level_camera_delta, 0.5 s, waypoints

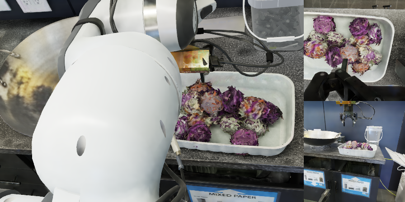R -54 622 539, 1 100 6, -98 0 18, 78. Camera 873, -17 78 61, 98 21 0

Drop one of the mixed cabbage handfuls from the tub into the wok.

R499531522499456499499
